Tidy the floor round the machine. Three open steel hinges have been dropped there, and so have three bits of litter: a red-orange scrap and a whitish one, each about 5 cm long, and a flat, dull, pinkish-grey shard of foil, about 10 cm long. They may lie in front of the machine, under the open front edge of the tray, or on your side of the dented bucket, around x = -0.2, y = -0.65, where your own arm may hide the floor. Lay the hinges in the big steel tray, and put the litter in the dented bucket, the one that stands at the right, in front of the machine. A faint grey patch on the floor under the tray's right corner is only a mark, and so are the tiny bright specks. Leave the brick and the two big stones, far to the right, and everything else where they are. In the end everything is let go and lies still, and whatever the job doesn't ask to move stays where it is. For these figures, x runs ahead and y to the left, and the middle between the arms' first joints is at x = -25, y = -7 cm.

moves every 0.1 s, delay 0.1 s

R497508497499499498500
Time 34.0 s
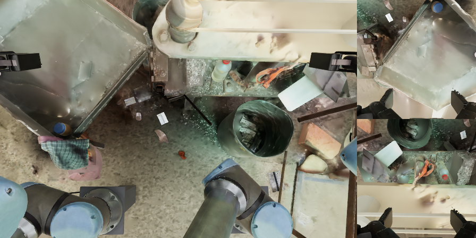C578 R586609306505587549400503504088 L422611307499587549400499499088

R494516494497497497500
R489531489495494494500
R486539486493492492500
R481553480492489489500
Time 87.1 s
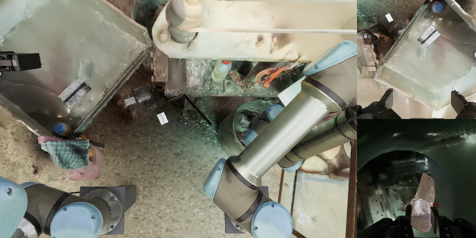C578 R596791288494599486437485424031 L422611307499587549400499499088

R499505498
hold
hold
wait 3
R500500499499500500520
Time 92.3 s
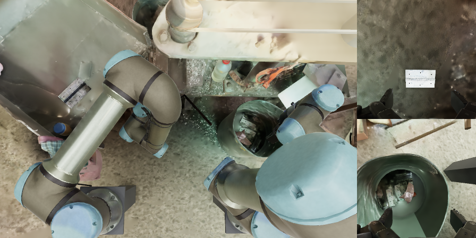C578 R600722283493599485437484424087 L484818318520598509457500590088

hold
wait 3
L501507501
L502513502
L503523503
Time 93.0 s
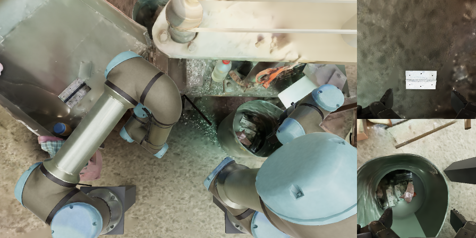C578 R600722283493599485437484424087 L484821319519598509457500590088

L504527502
L504528502
L504526502
L503522502
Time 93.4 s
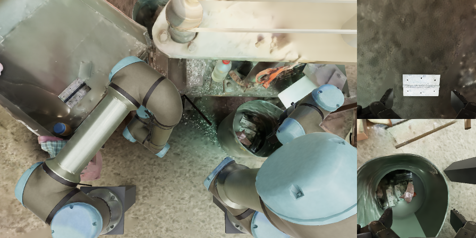C578 R600722283493599485437484424087 L486829319519598509457500590088

L503518501
L502511500
L501507500
L500503500
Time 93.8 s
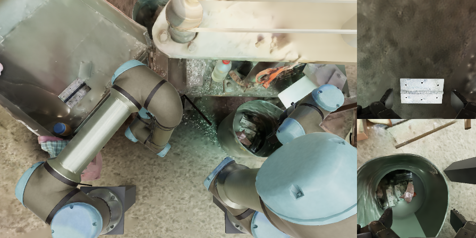C578 R600722283493599485437484424087 L487835320519598509457500590088

L500502500
hold
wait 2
L499501499
L499501499500501500470
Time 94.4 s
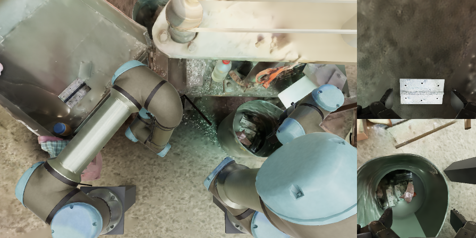C578 R600722283493599485437484424087 L487835320519598509457500590088

L500501500500501500470
L500500500500501500471
L500500500500500500488
L499500500499500500491
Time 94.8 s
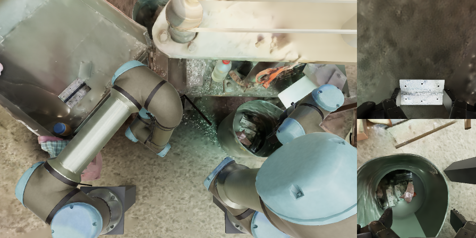C578 R600722283493599485437484424087 L487836320519598509458500591067

L499500500499500500491
L499500500500500500491
hold
hold
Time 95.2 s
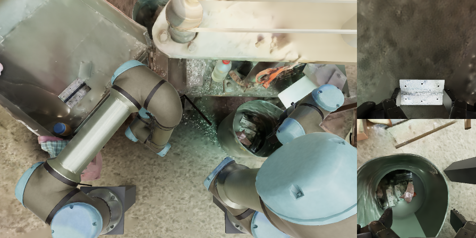C578 R600722283493599485437484424087 L487836320520598509458500591066

hold
hold
L498491498
L497482498
L495464498
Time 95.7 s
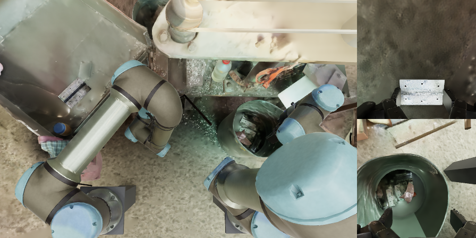C578 R600722283493599485437484424087 L486833319519598509458500591066

L494454498502499499490
L490439494504497499490
L488431492505495498490
L488424492504495499490
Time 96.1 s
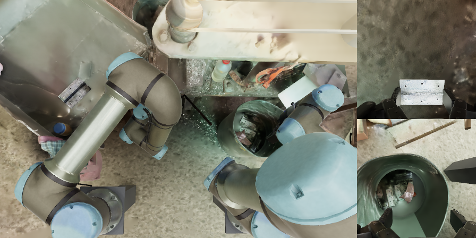C578 R600722283493599485437484424087 L482813316519597513455498589066

L490424494502495500490
L490423495499495502490
L490423494497496503490
L490423495495497504490
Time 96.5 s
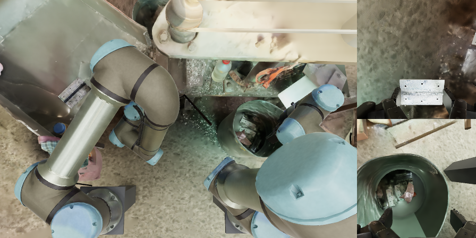C578 R600722283493599485437484424087 L478789313517598513450497587066

L490422496495498504490
L491422498496498502490
L492422499
L493422503499499499490
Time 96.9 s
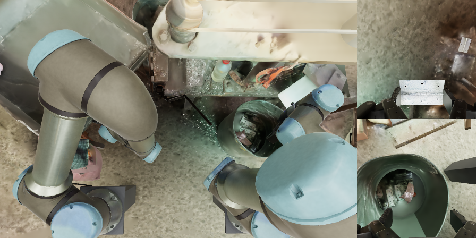C578 R600722283493599485437484424087 L474761311513599507448500585066

L494421505499500498490
L494422511499501497490
L494423514500501497490
L493429524501501496490
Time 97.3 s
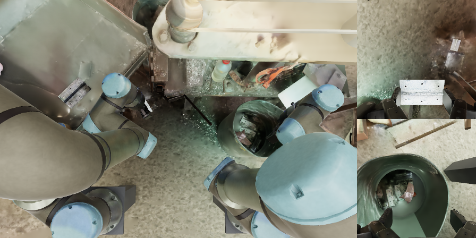C578 R600722283493599485437484424087 L471733313515599505448503585066

L491434530502500496490
L487446538502498496490
L484454541502496497490
L476468549502493499490
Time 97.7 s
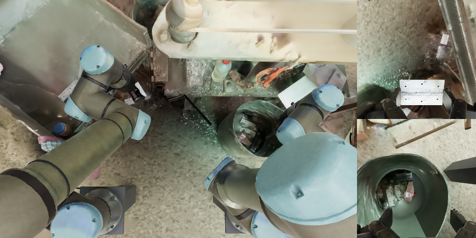C578 R600722283493599485437484424087 L467711324519598507447504585066

L470475555502491500490
L464485562502488501490
L461490565502486501490
L463496562502486501490
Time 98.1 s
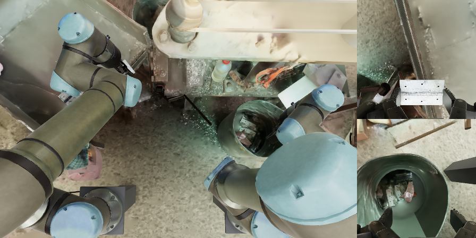C578 R600722283493599485437484424087 L456703344518598511437503578066

L465500557501487501490
L473508543501490501490
L477514535501492501490
L487524520501495500490
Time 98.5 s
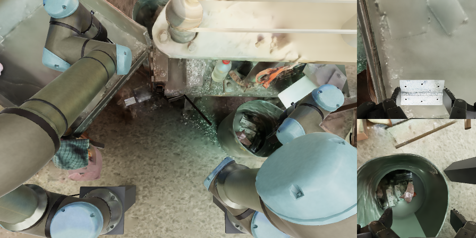C578 R600722283493599485437484424087 L444704362515598515426501568066

L491529514501497500490
L497526505
L498520502
L499509501
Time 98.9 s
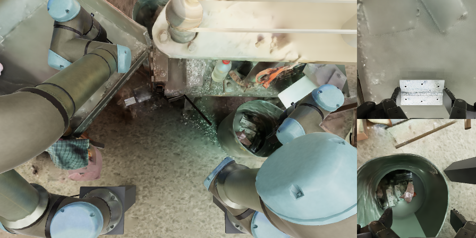C578 R600722283493599485437484424087 L441713367514598516424500565066

L499504501
hold
hold
hold
L500499501500500500520
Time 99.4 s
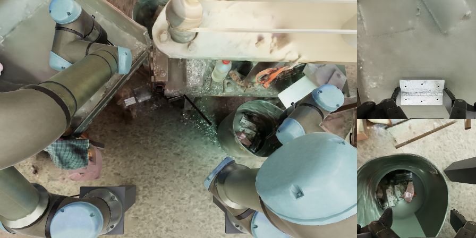C578 R600722283493599485437484424087 L440715367514598516424500565066

L500498501500500500520
L500497500500500500520
L500497500500500500510
L500497500
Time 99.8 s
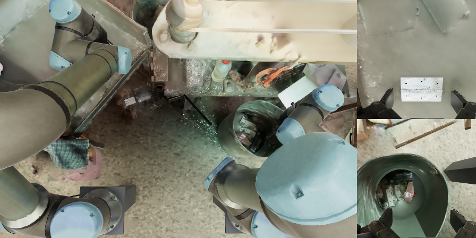C578 R600722283493599485437484424087 L440714367514598516424500565086

L500498500
L500498500
L500498500
hold
